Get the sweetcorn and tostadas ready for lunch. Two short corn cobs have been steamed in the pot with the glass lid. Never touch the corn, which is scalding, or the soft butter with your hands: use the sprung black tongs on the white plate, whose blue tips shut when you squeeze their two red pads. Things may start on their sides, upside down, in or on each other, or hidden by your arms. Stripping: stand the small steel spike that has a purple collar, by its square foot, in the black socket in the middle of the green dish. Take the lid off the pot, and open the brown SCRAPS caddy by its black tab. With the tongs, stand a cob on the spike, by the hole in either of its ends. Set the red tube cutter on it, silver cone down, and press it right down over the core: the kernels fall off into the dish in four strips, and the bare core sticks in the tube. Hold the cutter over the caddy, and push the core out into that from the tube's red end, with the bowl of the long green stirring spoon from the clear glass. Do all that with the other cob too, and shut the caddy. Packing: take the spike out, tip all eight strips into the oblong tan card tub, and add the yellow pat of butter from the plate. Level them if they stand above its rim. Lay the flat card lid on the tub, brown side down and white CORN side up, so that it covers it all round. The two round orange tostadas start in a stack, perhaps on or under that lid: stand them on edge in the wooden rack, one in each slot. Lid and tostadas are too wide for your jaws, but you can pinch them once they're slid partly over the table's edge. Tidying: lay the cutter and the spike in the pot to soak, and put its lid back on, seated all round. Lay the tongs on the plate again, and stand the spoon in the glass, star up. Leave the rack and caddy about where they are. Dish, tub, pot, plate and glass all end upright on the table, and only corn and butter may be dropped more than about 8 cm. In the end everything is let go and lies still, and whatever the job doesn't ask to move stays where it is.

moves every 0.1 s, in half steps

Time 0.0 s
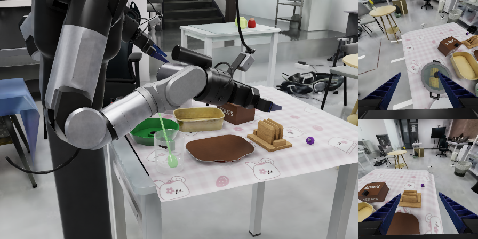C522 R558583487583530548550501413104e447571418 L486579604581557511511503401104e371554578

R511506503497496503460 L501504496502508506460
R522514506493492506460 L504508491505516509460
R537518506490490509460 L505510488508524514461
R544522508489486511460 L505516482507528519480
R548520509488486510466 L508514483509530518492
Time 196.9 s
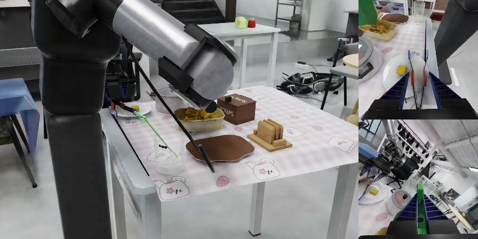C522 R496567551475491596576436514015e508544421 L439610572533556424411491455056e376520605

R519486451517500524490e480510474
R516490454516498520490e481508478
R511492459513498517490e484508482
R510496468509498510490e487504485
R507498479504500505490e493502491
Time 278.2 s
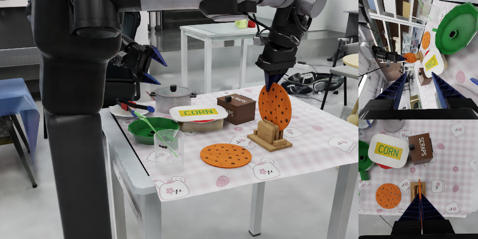C522 R564586516483593533590500544004e523507455 L483581552568531433467594511070e374530600

R503514497
R500510500
R501514502
R498518501
R500518500
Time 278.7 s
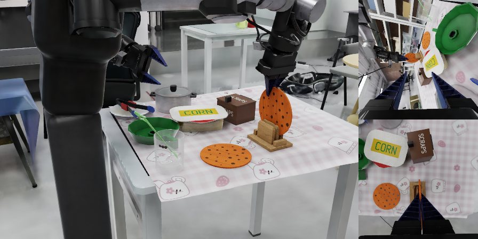C522 R564589516484593533590500544004e523508456 L483581552568531433467594511070e374530600

R499518498
R499516498
R499510498
R500506500
hold
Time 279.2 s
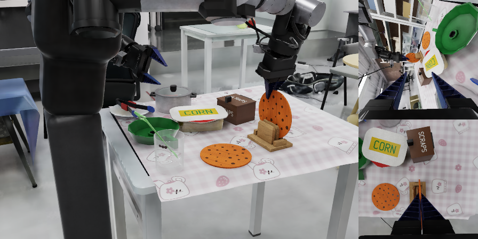C522 R564591516484593533590500544004e523510456 L483581552568531433467594511070e374530600

hold
hold
hold
hold
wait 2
R500500500500500500540
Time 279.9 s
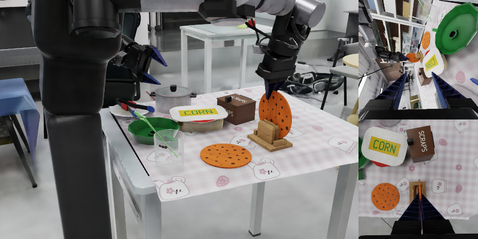C522 R564591516484593533590500544009e523510456 L483581552568531433467594511070e374530600

R500500500500500500540
R500500500500500500535
R500500500500500500515
hold
hold
